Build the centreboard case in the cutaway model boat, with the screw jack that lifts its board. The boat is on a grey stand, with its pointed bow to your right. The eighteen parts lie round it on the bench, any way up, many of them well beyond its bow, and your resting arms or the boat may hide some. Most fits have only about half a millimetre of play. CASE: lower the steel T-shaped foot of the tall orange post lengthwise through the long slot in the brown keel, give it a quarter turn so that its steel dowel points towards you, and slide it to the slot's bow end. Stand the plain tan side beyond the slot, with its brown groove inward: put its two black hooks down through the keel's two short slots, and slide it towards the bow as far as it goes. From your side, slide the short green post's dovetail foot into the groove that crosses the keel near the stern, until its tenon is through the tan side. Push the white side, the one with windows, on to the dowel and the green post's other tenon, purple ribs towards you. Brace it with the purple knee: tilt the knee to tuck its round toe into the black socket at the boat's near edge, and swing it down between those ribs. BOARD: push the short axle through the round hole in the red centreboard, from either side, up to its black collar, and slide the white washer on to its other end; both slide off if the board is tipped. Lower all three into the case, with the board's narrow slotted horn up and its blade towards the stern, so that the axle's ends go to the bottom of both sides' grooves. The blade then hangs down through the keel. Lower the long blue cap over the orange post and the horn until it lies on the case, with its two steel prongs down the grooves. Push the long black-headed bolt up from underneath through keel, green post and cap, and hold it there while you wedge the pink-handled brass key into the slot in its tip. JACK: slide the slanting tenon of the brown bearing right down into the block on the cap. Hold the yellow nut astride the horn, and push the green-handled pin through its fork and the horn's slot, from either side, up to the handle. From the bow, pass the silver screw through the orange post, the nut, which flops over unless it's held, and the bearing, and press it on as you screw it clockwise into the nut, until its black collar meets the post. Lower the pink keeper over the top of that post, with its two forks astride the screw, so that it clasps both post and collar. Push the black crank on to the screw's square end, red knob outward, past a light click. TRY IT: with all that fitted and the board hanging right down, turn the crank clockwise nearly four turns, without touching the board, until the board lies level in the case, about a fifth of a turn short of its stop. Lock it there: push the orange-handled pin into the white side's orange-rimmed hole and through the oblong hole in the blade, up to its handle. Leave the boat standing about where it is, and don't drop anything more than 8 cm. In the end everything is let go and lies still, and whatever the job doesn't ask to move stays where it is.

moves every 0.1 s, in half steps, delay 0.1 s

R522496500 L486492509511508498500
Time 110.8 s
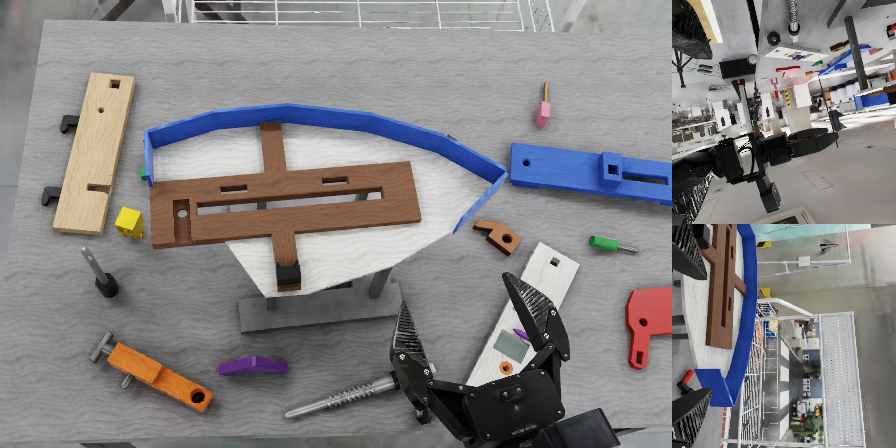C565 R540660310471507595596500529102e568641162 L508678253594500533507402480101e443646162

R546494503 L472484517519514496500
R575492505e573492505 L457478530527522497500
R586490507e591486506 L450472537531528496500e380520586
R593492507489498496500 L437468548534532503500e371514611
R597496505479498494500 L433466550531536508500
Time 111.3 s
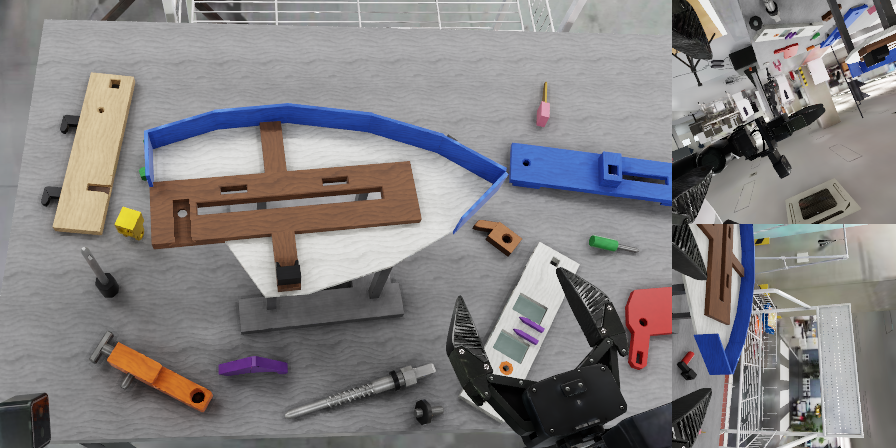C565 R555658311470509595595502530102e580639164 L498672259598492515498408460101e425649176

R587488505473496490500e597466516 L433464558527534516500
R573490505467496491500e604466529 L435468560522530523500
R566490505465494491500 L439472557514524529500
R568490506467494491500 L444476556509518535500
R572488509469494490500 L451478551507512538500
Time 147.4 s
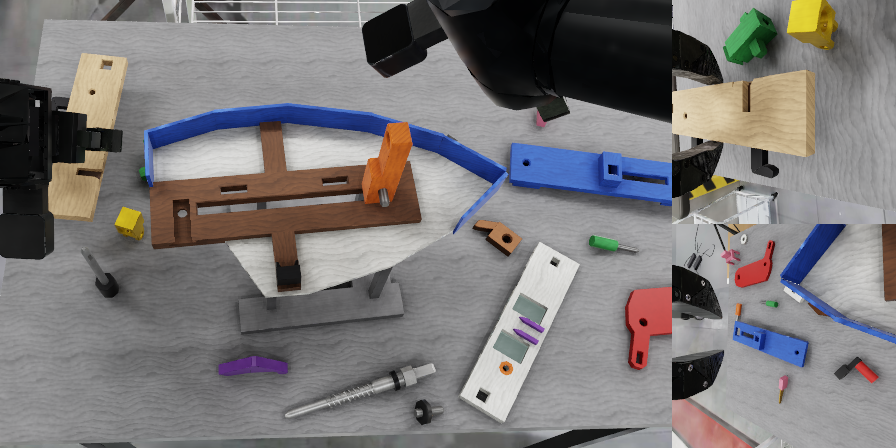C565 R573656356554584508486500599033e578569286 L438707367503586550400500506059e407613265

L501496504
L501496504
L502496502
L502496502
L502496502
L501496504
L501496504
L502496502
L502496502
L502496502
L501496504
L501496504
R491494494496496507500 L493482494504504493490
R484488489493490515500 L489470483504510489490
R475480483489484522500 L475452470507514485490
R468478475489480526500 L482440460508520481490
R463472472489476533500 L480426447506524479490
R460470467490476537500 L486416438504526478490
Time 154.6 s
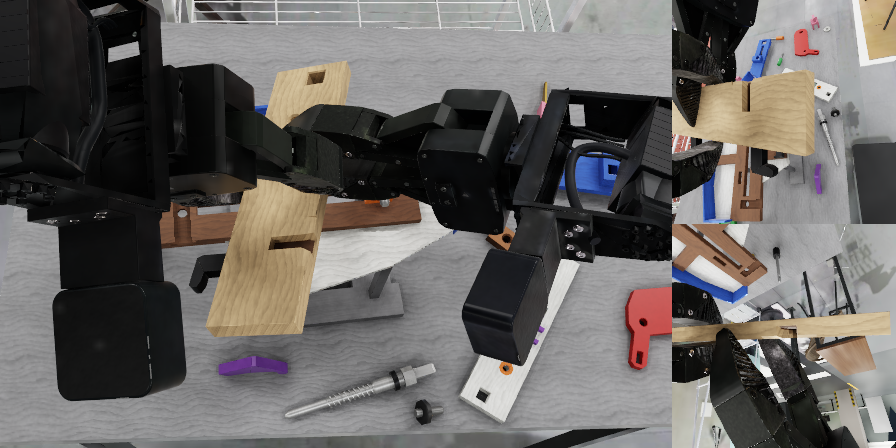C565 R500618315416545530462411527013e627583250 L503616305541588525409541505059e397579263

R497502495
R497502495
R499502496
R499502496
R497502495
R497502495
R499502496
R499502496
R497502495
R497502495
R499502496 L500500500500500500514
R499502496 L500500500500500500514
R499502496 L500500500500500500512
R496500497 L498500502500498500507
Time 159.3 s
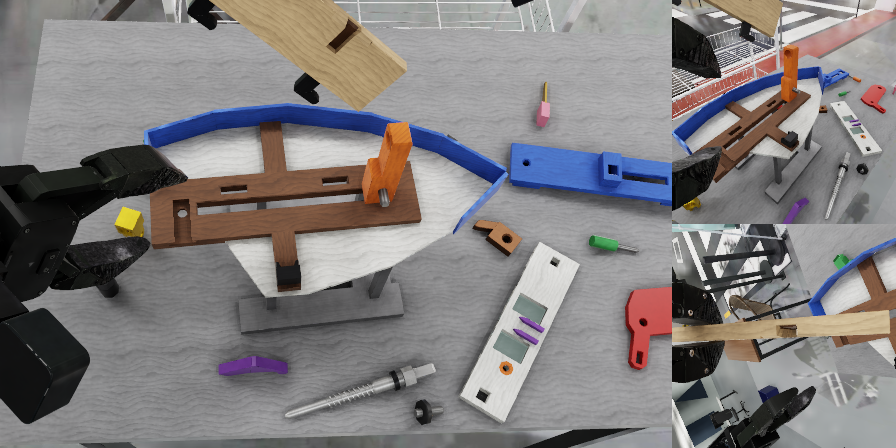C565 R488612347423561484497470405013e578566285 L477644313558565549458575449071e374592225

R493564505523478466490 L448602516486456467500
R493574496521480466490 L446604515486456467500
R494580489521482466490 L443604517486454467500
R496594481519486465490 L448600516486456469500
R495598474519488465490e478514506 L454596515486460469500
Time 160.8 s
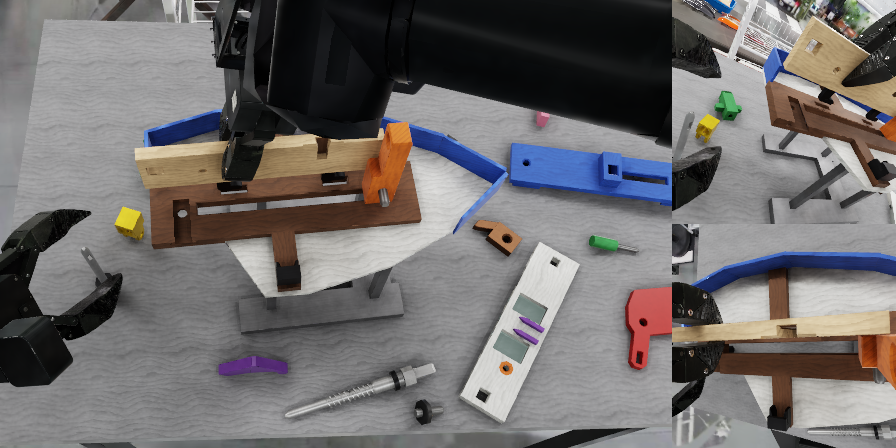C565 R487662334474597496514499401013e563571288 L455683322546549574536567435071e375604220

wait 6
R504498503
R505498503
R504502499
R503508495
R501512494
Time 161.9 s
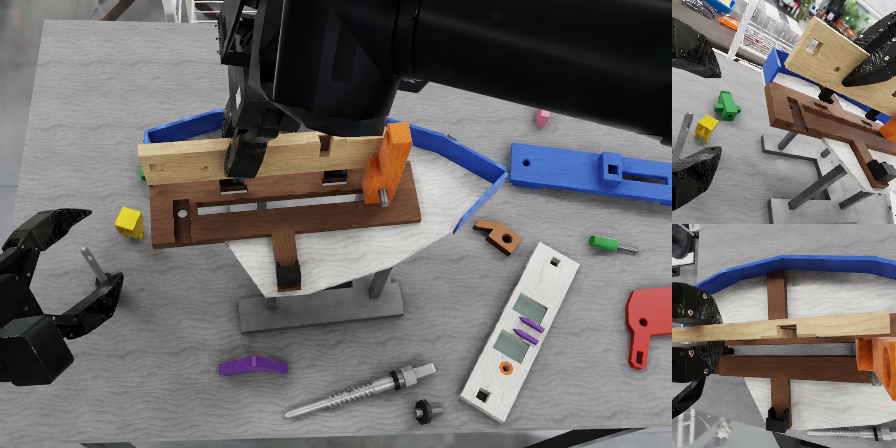C565 R487662334474596496514500401013e563571288 L455683322546548575536567435071e375604220

R501514496
R501514496
R500514498
R500514498e504520503
R500514498e504524503
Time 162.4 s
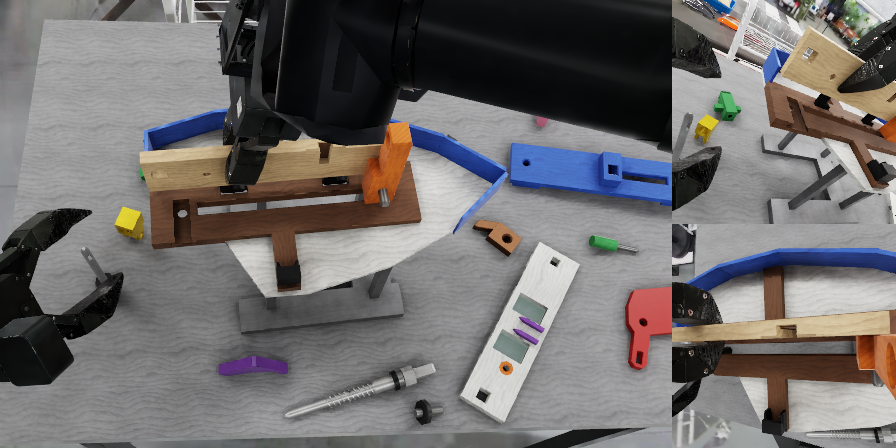C565 R487665334474596496514500401013e564573288 L455683322546548575536567435071e375604220

R500508498
hold
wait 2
R500506498
R500512498
R500512498
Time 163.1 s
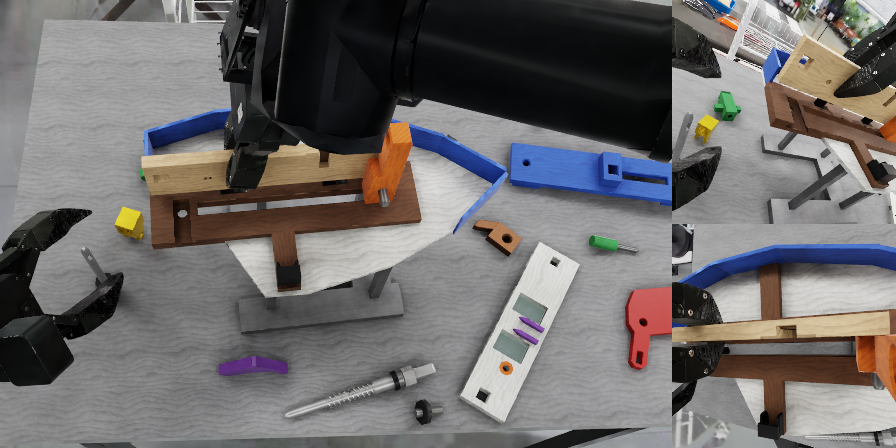C565 R487667334474596496514500401013e564576289 L455683322546548575536567435071e375604220

R500514498
R500516500
R500514498
R500508498
R498504498
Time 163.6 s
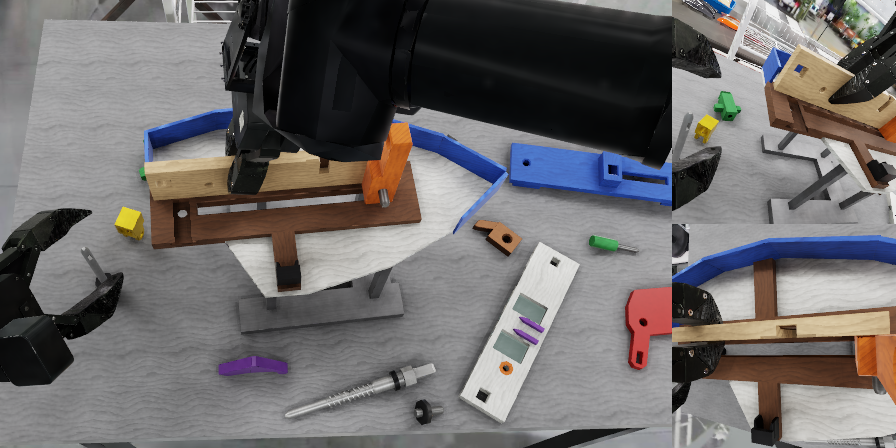C565 R488669334474596496513500401013e564577289 L455683322546548575536567435071e375604220

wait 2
R504502499
R510502500
R512502500
R514502501
R514502501
R514502501
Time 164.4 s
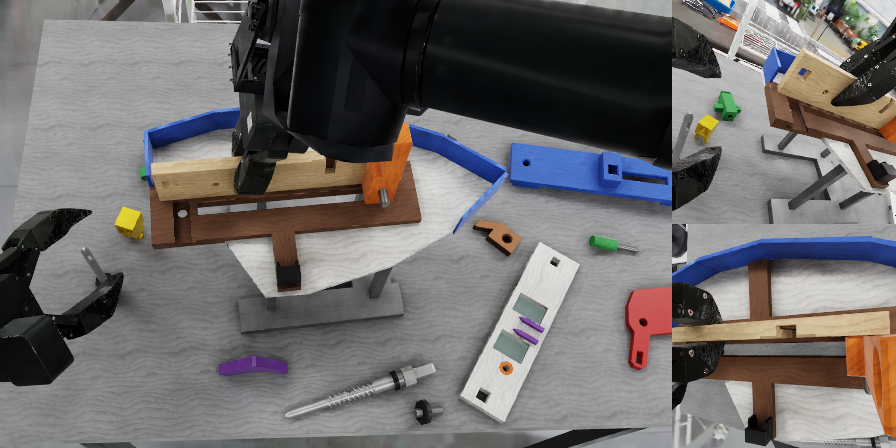C565 R490670334474596496514500401013e566577289 L455683322546548575536567435071e375604220

R508500500
R504500501
hold
hold
R502502500500500500514
R502502500500500500510
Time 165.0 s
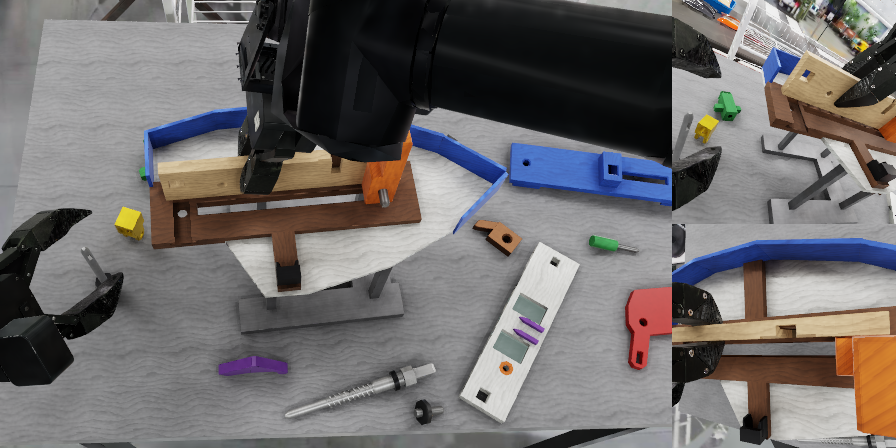C565 R491670334474596496514500401014e567577289 L455683322546548575536567435071e375604220

R500500498500500500508
R500500498
R502500500
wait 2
R504494501
R506486501
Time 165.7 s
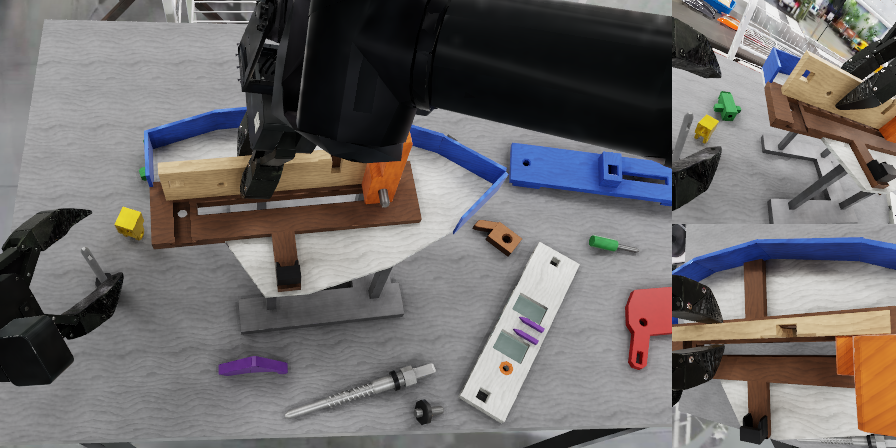C565 R491670334474596496514500401022e567577289 L455683322546548575536567435071e375604220

R508476502
R508470500
R508466500
R506466499
R504480501
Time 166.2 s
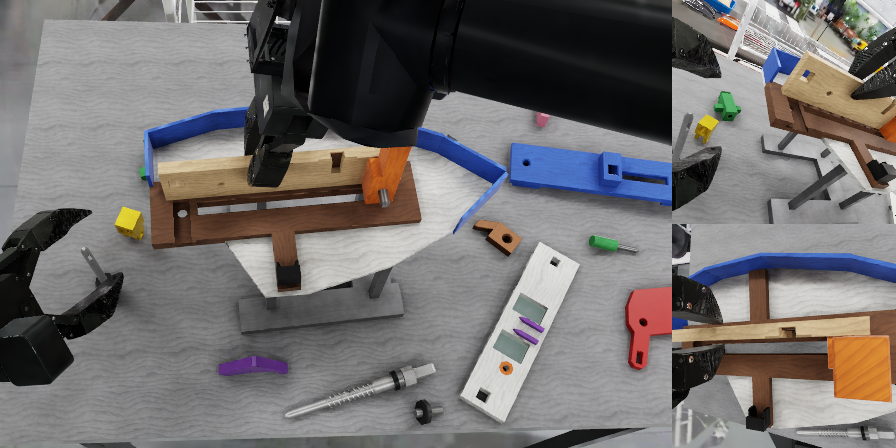C565 R493663334474596496514500401022e569573288 L455683322546548575536567435071e375604220

R502494500
hold
hold
R509476498 L500486512490500500500
R518452500 L499474524482498500500
R540438506 L502454551478498500513
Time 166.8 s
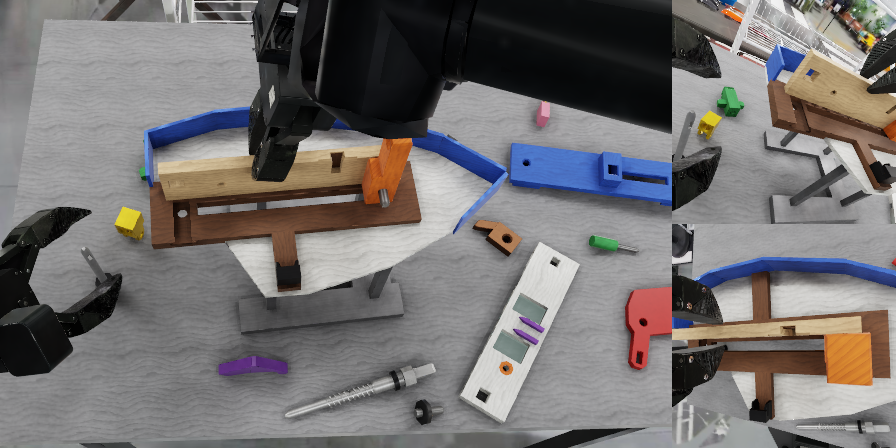C565 R495659334474596496514499401022e571571287 L455683323545553572536563431071e375604222

R558442504 L504458562470498498513
R563454503 L500468590465496499510
R557466501 L497486604461494500505
R531482498 L496518607461494500500
R510494500 L497544604462494498500
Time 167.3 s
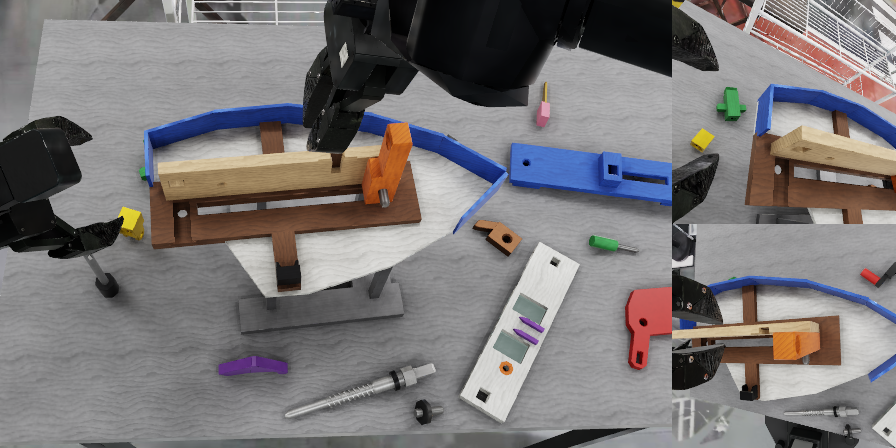C565 R508647335474596496513500401022e582564283 L455679342544574551538536415084e382606239

L493578582463492501500e588540598
L490594567467494501500e597540585
L497596546475496501500
L497590534483496503500
L508574522489496502500
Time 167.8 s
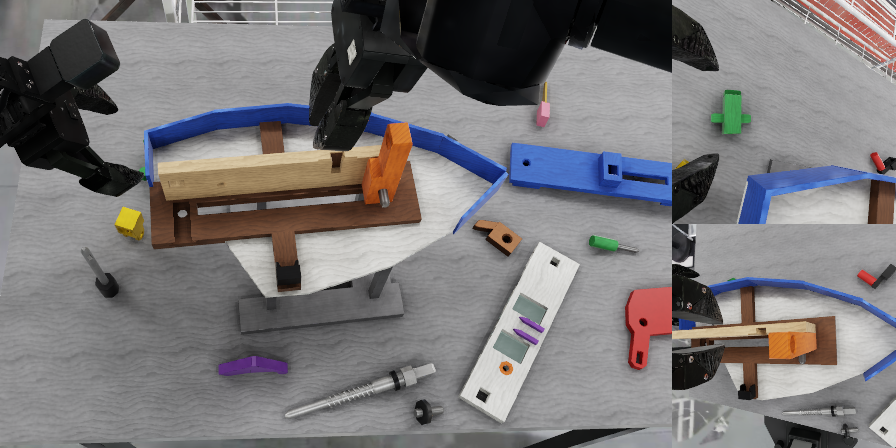C565 R508646335474596496513500401022e583563283 L456698359543585531542512410084e403614261

L513560515
L507532504
L499516496
L496504499
L496504499
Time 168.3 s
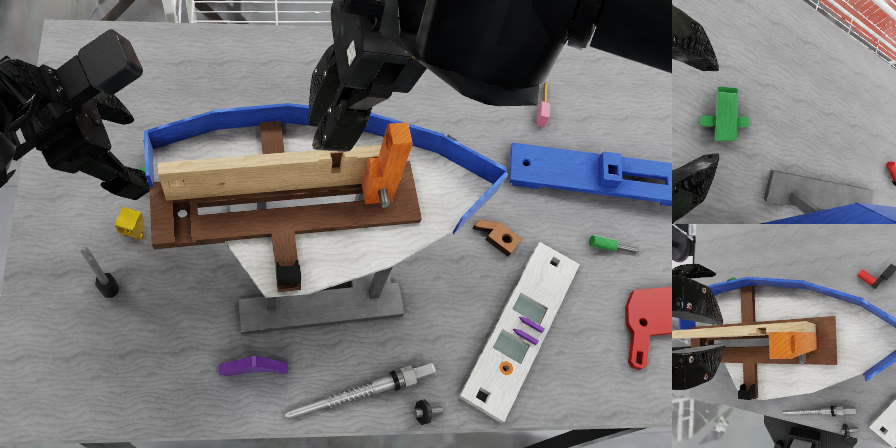C565 R508646335474596496514500401022e583563283 L458708362542586529543509410084e413618266

L500502498
hold
L501502496
hold
hold
L498502498
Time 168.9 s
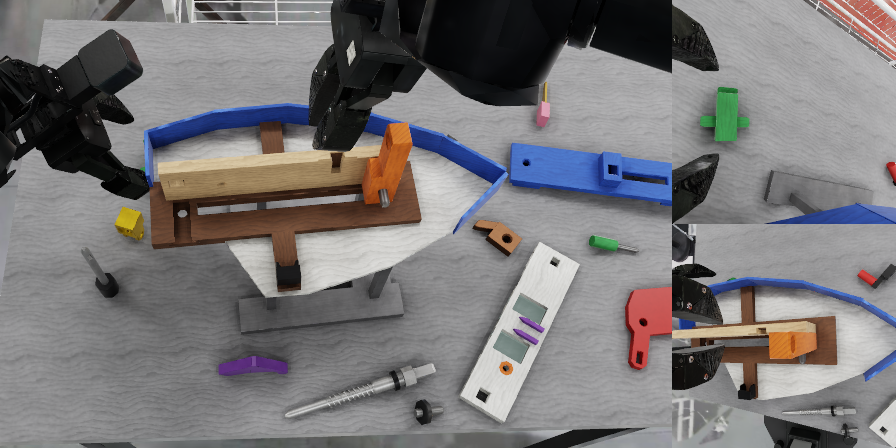C565 R508646335474596496514500401022e582563283 L458708362542586529543509410084e414618266

L498502498
L498502498
L498502498
L504520501498502500500
L509536504
L515546505
L517548506
L515540505
L509530504
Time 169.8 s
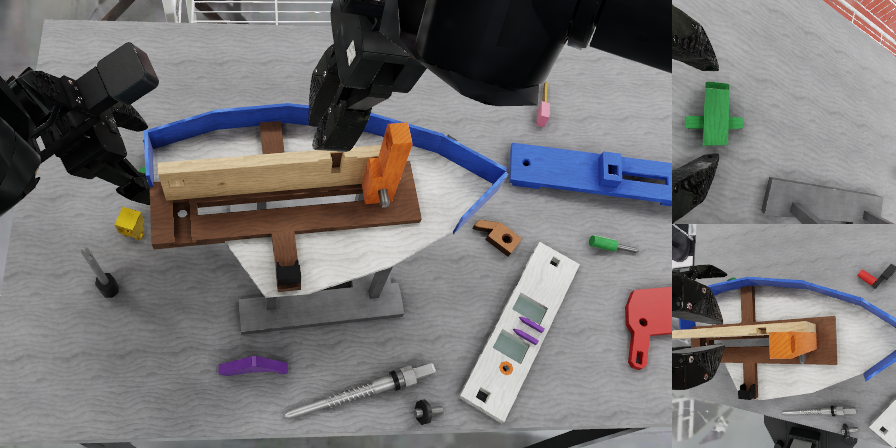C565 R508646335474596496514500401022e582563283 L461716364543586528542509410084e422621269

L504516503
L500508498
L498502498498500500460
L500502498498500500460
L500500500500500500460
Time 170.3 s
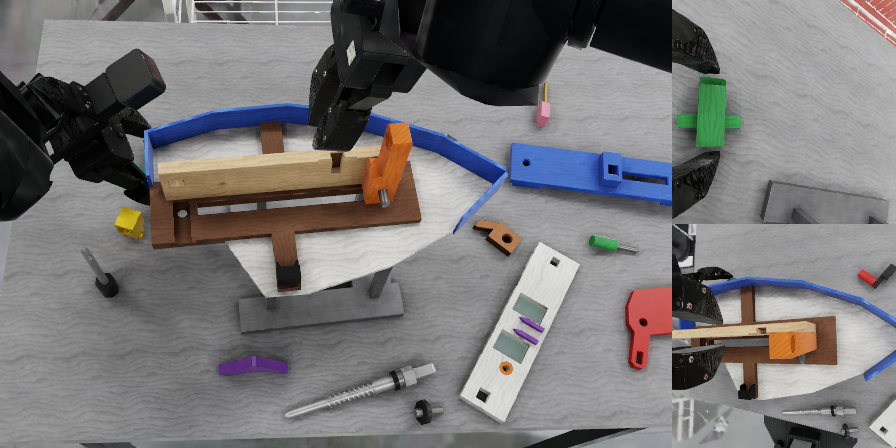C565 R508646335474596496514500401022e582563283 L462719364542586527542508410073e428622270

L502500500500500500460
L502500500500500500460
L500502500500500500460
L502490500
L502478500
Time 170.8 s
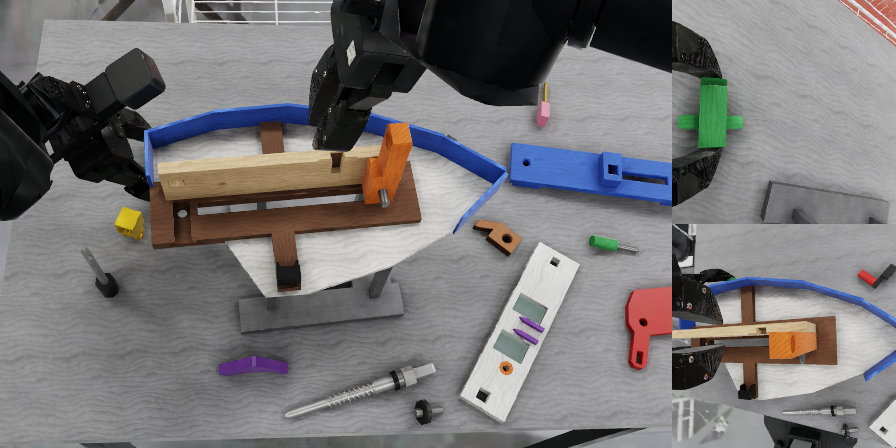C565 R508646335474596496514500401022e582563283 L462719364542586527542508410067e427622270

L502462502
L502450502
L503446505
L505446505
L503468505
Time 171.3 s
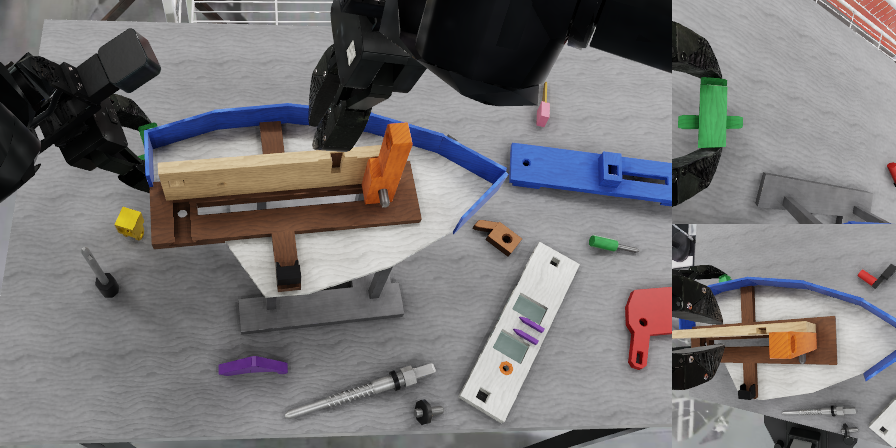C565 R508646335474596496514500401022e583563283 L462709364542587527542507410067e420619269

L503486505
hold
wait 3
R498498500498506508500 L491480494
R498496498499510514500 L480462486
R502492498498518522526 L471440480
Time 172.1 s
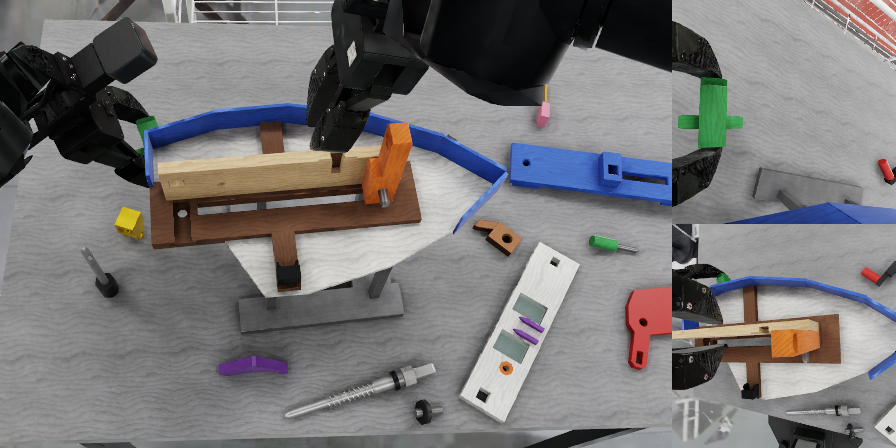C565 R508646335470595497511500401022e585565282 L461705363542587527542507410067e415616267

R501490496494524527526 L469426471501500496490
R501486496493532533520 L466410465
R501484496494538538508 L459404459501500496490
R504484493493544535500 L464400454501502494490
R504484491489548534500 L465400450
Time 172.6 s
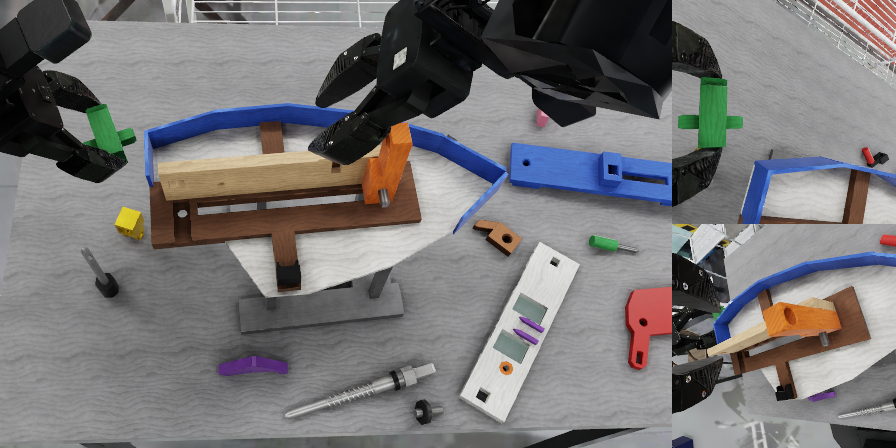C565 R508642335445583506483496401047e600572277 L451685354544585527543506410067e397608259

R502482490487552532500 L468402447501500496490
R506484493488554528500 L472402445501500494490e450470447
R504482491485552525500 L474404439499500494490e454472444
R504484491483554525500 L476406436
R506484491481554523500e539538461 L481408431501500496490
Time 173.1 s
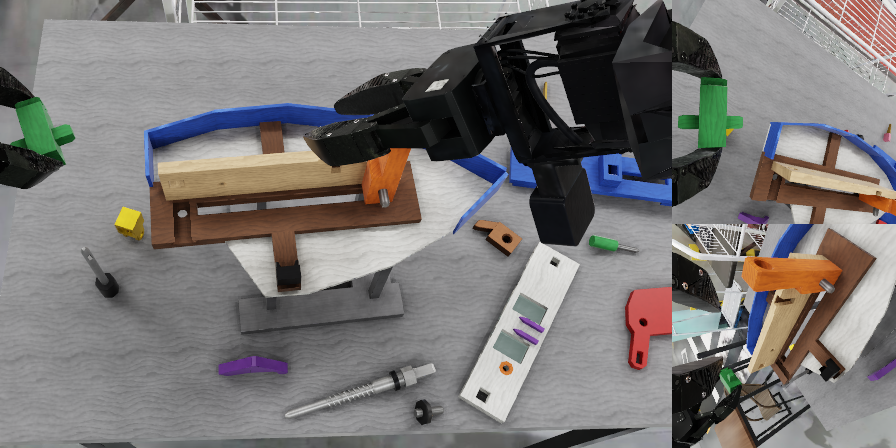C565 R509638333432568528442475422048e615582267 L443660339548584526544503410067e383598245

R507488487477552522500e532536464 L488408430501500494490
R505486487475552523500 L495412425501500494490
R505488487473552521500 L500416420501500494490
R505488485471550521500 L513422417501500494490
R505486485469548522500 L522426415500498492490
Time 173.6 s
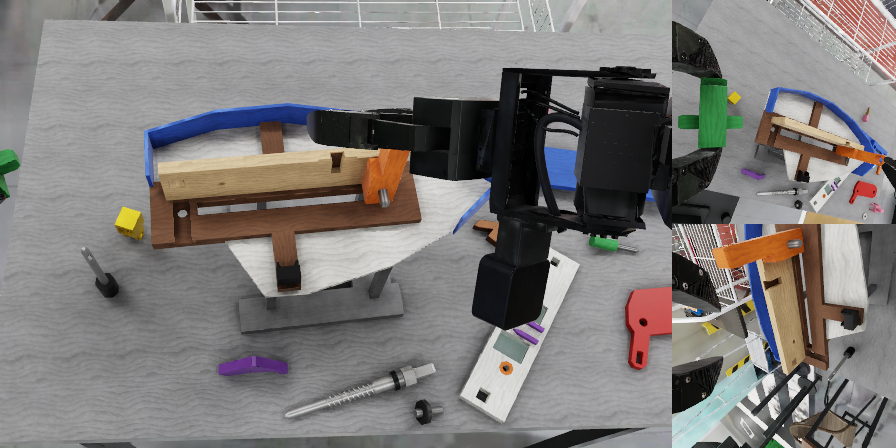C565 R510634332438564547421448467048e622589258 L441639319552581526545500411067e375588229

R507488485467546524500 L538438414500500492490
R507488485466544526500 L548448416502498492490
R508488483466544526500 L570464418500500492490
R508488483466542528500 L580476427500500492490
R506488483465540530500 L596494442500500492490
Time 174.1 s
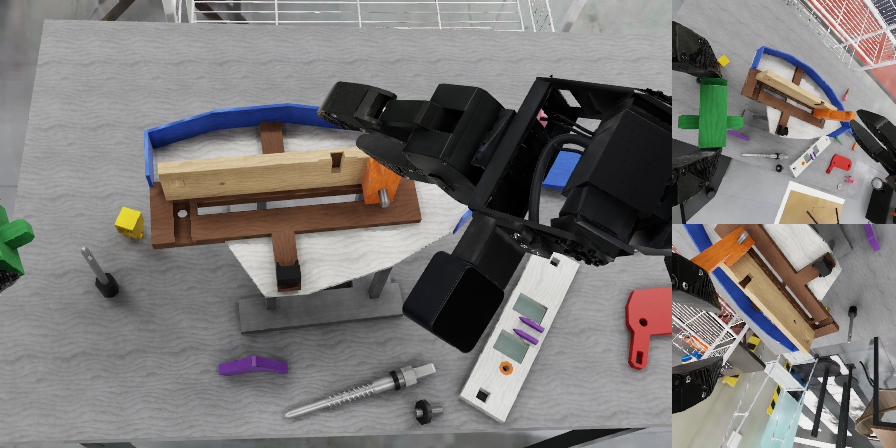C565 R512631328445566551433428519048e625591255 L454626297558577527547495412067e372582218

R509490486465540532500e504518493 L601506453499500494490
R508488483465536534500e504518491 L610520469e519548588
R508490483464536536500 L611530484e531560610
R507488485464536536500 L615534499
R507490485466534538500 L608540512
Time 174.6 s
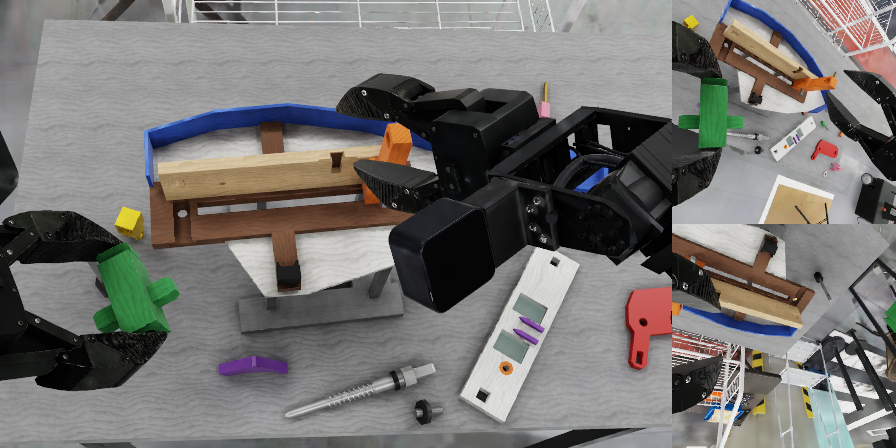C565 R514628324442565549471427562048e626594253 L481630290560575528547495412067e377589234

R509490486466534538500 L596540520
R511492484466534538500 L585538522
R509490484465532540500 L565530521
R509492486465532540500 L551524521
R511494488465532540500 L526514513
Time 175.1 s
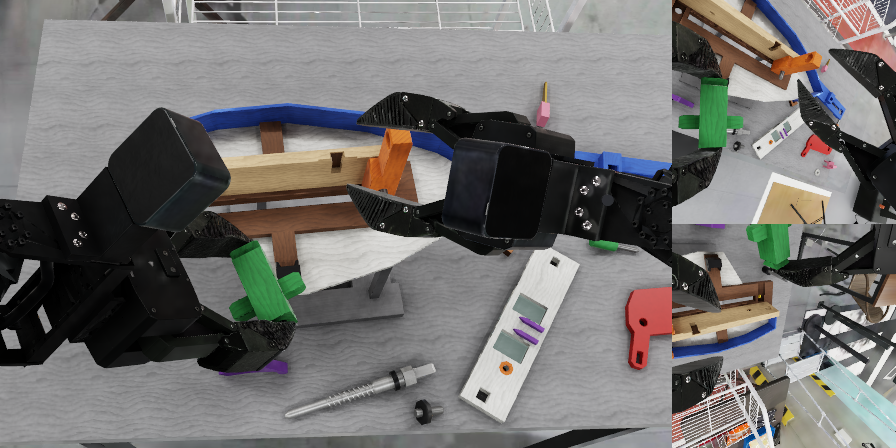C565 R515626319434558547517450585048e629595247 L502638295561575527546494412067e389598254

R509494484463530541500 L509504504
R509496484461530541500
R509498484463528541500 Le502510500
R508500481461526541500 Le502510498
R509506477457526540500
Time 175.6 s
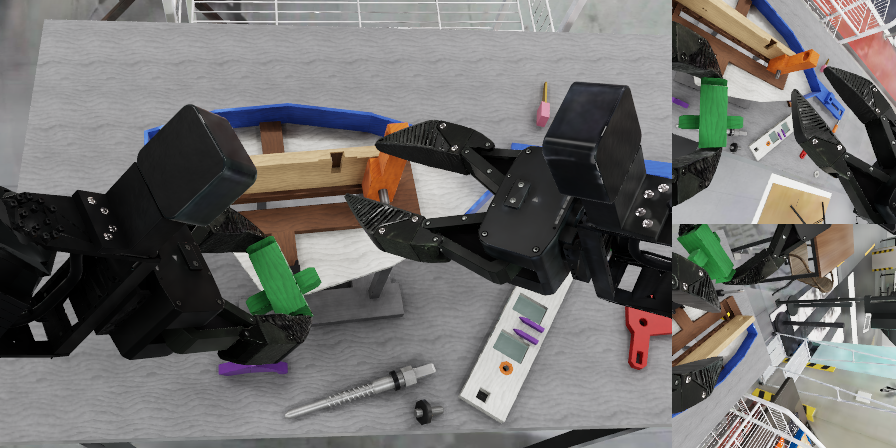C565 R516624314426547547551494586048e633591236 L504639296561575527546494412067e392599257

R509506477457524540500
R508510473457522538500
R506512471456520538500
R502512468453516539500
R504514468452514537500
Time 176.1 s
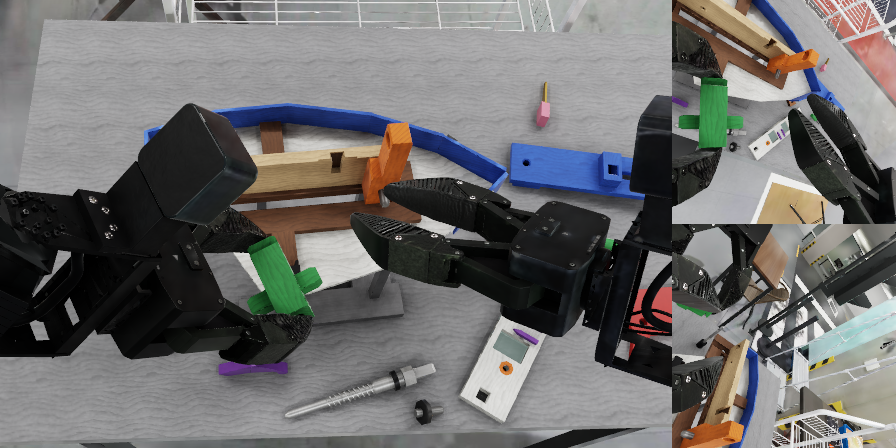C565 R517625307419537546559547566048e636584225 L504639296561575526546494412067e392600257

R504516468450514537500
R502516468450510537500e498472489
R501518464450508535500e499476494
R503520466448506532500
R501520464448504534500
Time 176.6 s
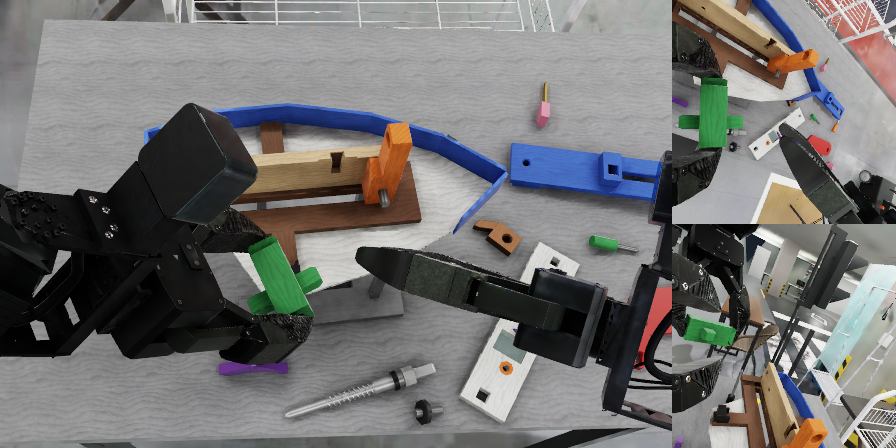C565 R517628298412527538540587529048e636580222 L504639296561575526546493412067e392600257

R486524477456504528500
R470528488463502521500
R457520501479500512500
R456516514493502503500
R473504513
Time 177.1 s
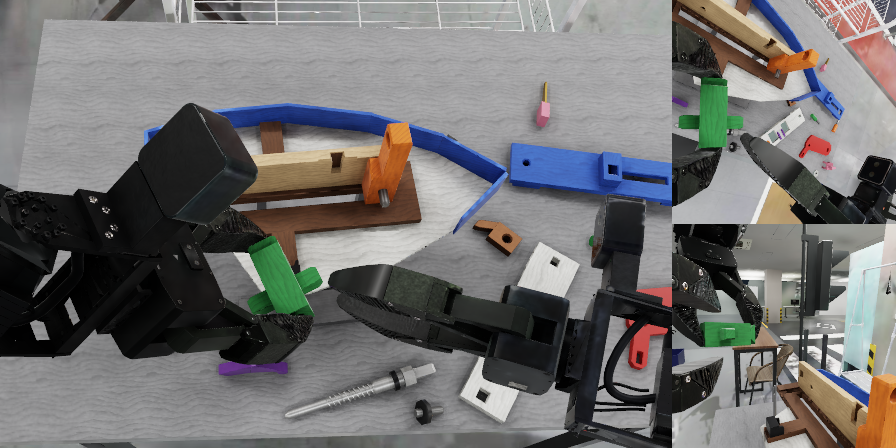C565 R510634294408521532522597500048e636588226 L504639296561575526546493412067e392600257

R493500505
hold
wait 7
R486502507
R477506514500500498500
R480502510
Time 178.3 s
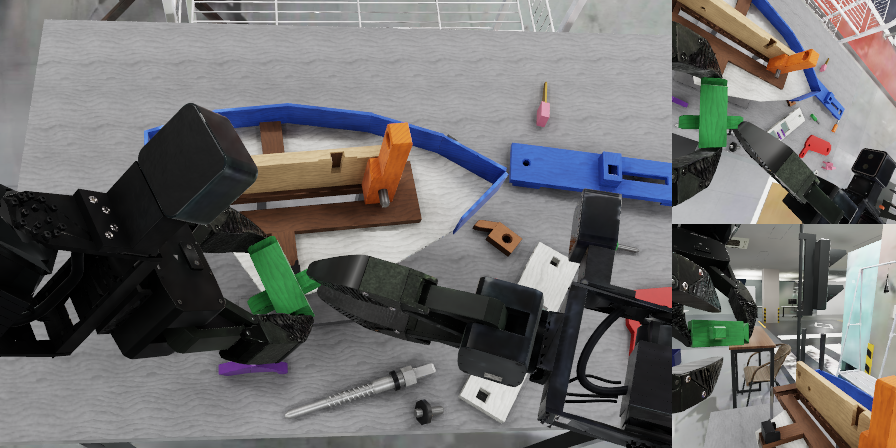C565 R506635296408522533523597499048e635594229 L504639296561575526546493412067e392600257

R484500509
R482502509
R480502506
R484502507
R489502504
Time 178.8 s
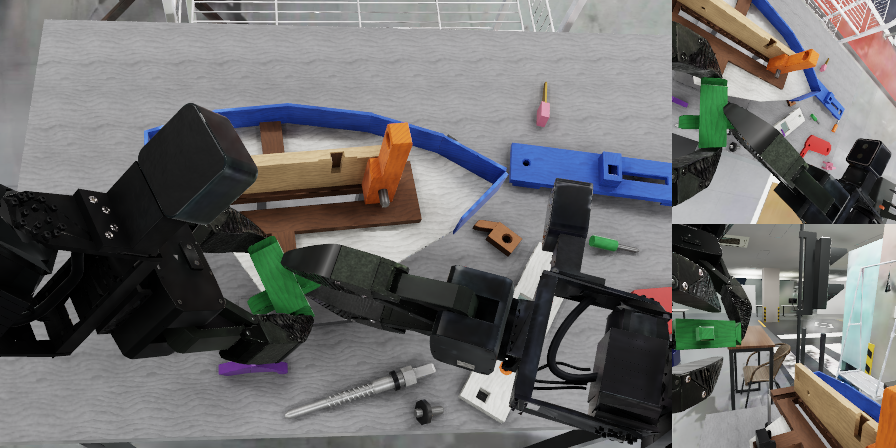C565 R502635298408522533523597500048e633601232 L504639296561575526546493412067e392600257

R489502504
R485504503
R485502503
R492502500
hold
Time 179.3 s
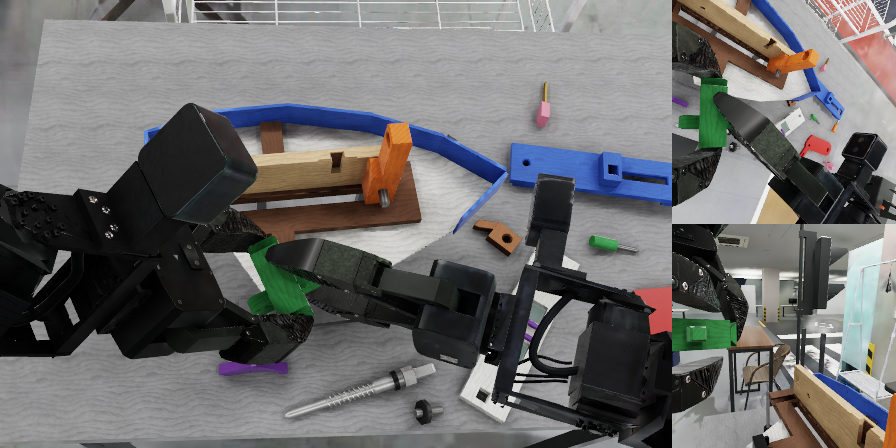C565 R499636299408522533523597500048e632604234 L504639296561575526546493412067e392600257

R498502500500502500460
R498500500500502500460
R497500493498498500461
R497500493498498500471
R497500495500498500471
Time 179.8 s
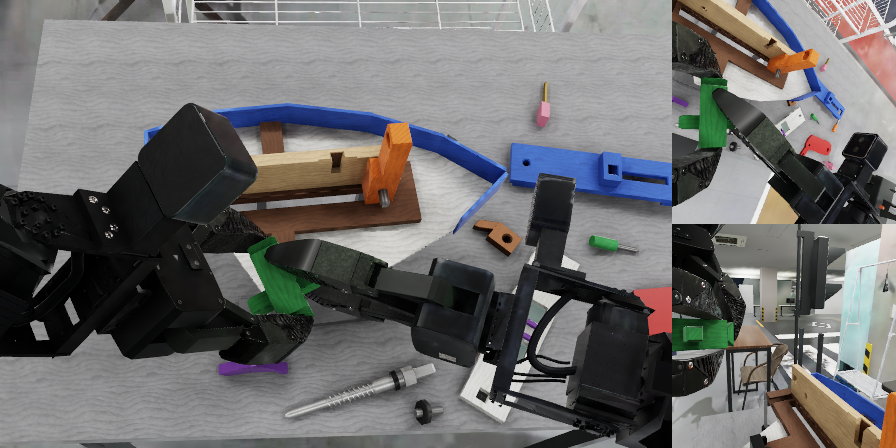C565 R499636300408522534523597500030e632605234 L504639296561575526546493412067e392600257

R497500495500498500471
R497500495
R497500495
R497500495
R497500493
R497500495
R497500495
R497500495
R497500495
R497500495
R497500495
R499500496
R499500496
R499500496
R499500496
R499500496 L500500500500500498514
R499500496 L500500500500500498514
L500500502500500500512
R503500507 L498502502500500502506
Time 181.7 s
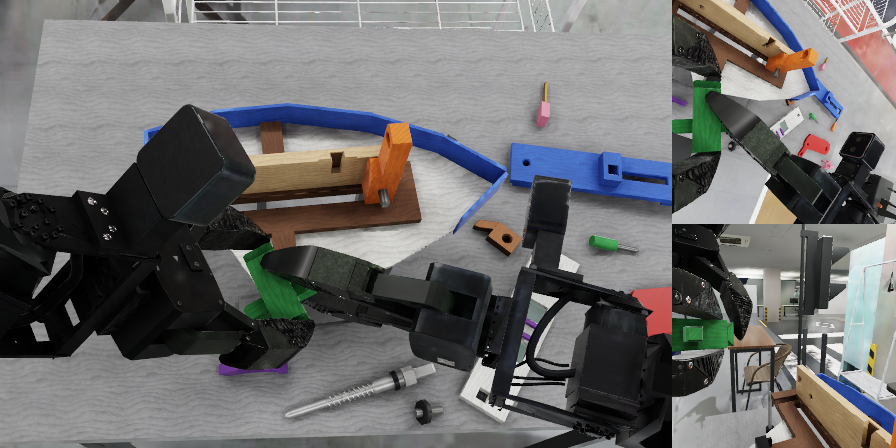C565 R498636298408522532523597500030e632605234 L504639296562574526546493412076e392600256

R504500509
R503500507 L498504498
R503500507 L496504497
R503500507 L496504497
R503500507 L493494496
R503500507 L487488493
R503500505 L477476491
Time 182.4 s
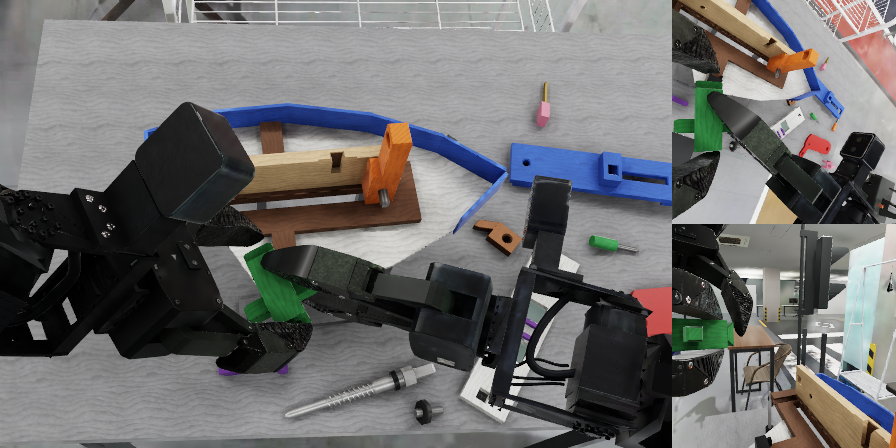C565 R498636298408522532523597500030e632605234 L504639296561575526546493412080e391599256

R501500504 L472468488
L472464488
L474468489
L485482493
L494494499
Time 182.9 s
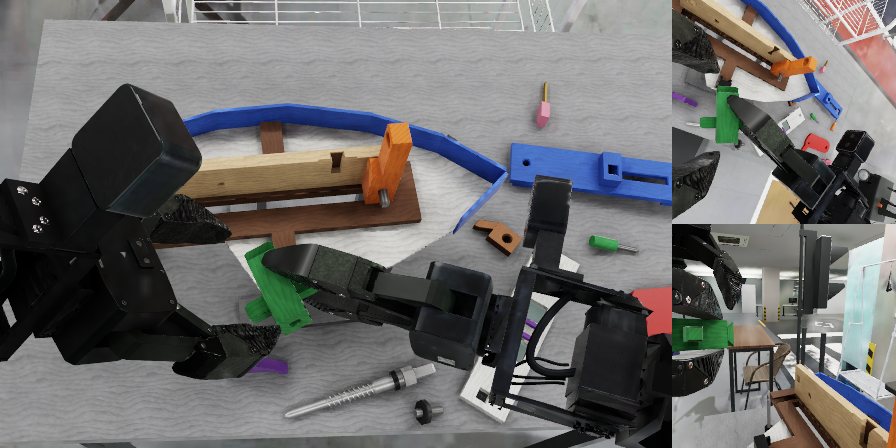C565 R498636299408522533523597500030e632605234 L498631293561575526546493412080e387594252

hold
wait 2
R498500502509496504490 L486512479
R493502503519490506490 L475524460
R488510500529482510490 L458544455
R485510501534478511490 L446554456498504502500
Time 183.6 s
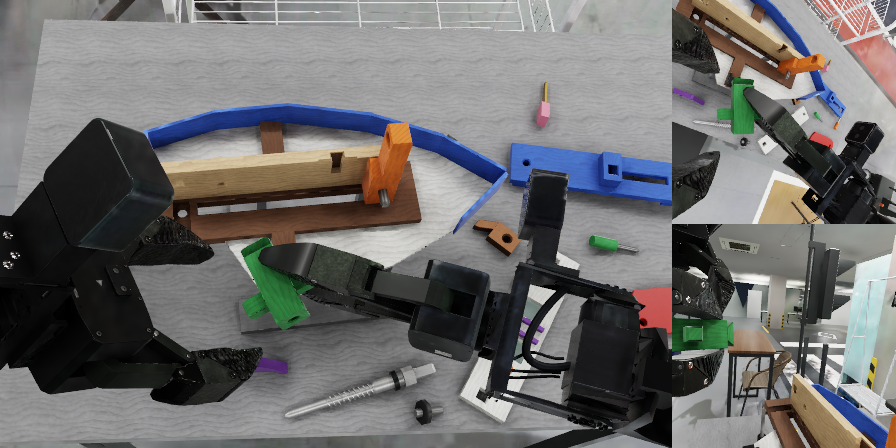C565 R497635299406515530519598512030e630608236 L494634289561575526546493412080e384595247

R484514507543478511490 L431568476490514508500
R482512509550476514490 L426572493485524513500
R480518506553478513490 L422570523485526515500
R482520509555482511490 L423568535485526515500
R480518510555486509490 L429566549485526515500
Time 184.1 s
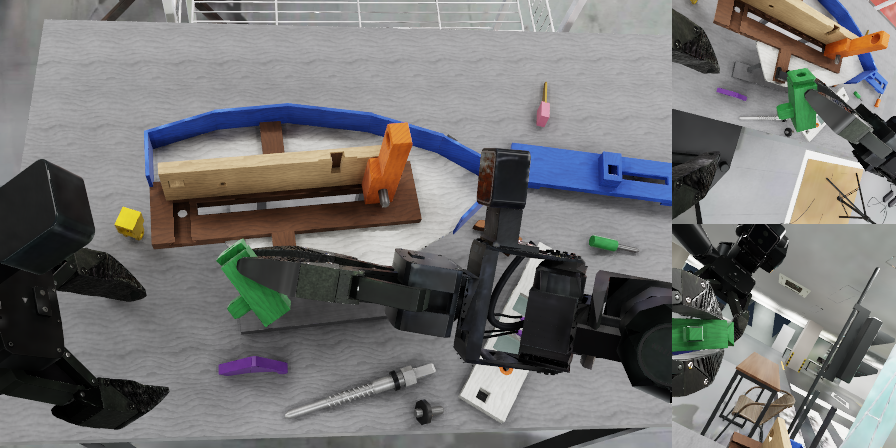C565 R492637300401493510500583556030e623620242 L476651286557582508530488405080e379598237

R477520512558488508490 L430570555482526517500
R475522511558494504490e457552512 L433564566483526515500
R475524511559500502490e458550504 L438560573485524515500
R475524513559508500490 L448550575487522514500
R472528515558514494490 L456542577487520514500
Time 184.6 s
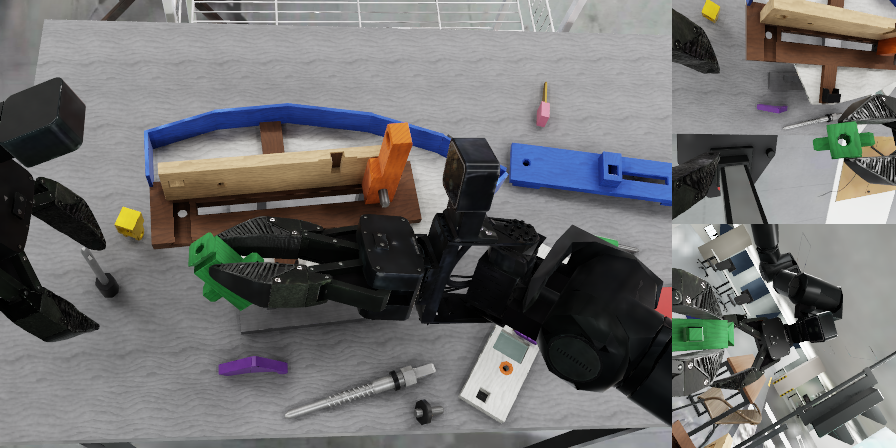C565 R485641302401487498493541591030e613631246 L460665302546587483508477403080e384599247

R471532510552520484490 L466532569489516512500
R470532508549524479490 L471526561492512509500
R473530503546522473490 L483514533495506505500
R475530503543520468490 L492506511
R479528502544510462490
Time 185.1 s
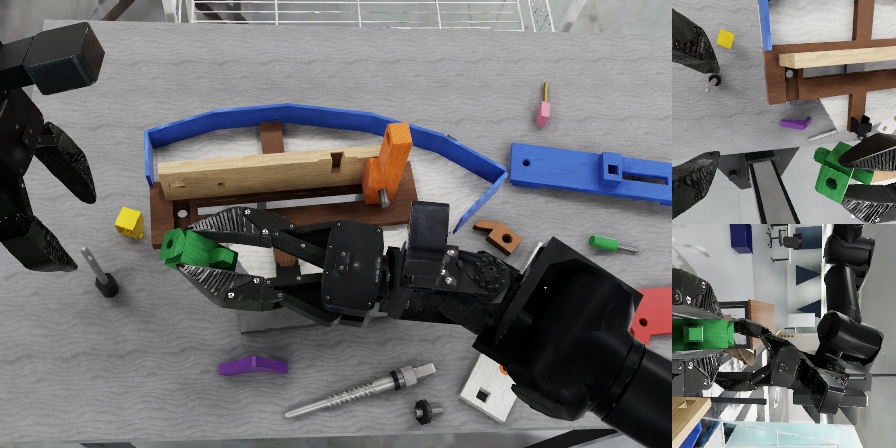C565 R478650307401504516515493599030e610634246 L454671315537589472499471404080e394598259

R480526498543502458490
R485524501543494458490e496484528
R486520497543484458490e489486533
R489520502541478459490
R490516500539474461490
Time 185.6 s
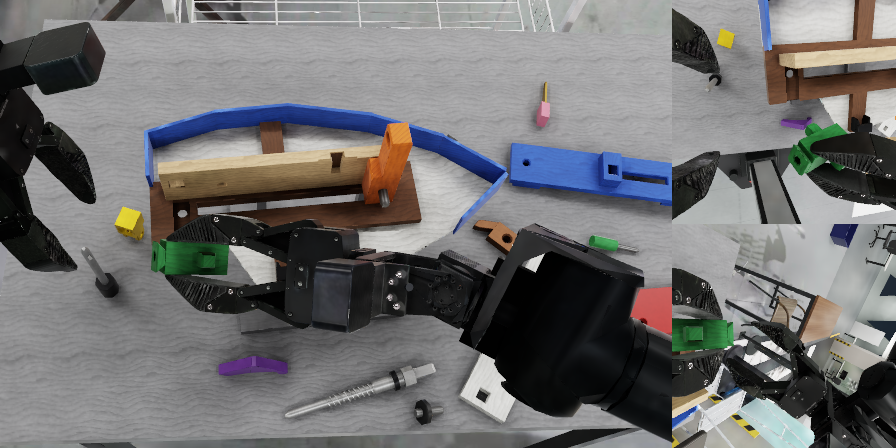C565 R474657308408533519500451587030e610629253 L454671315537589472499470405080e394598259

R494518501537470461490
R494516499534468462490
R498516502534468462490
R498516500535466460490
R500514500535466460490
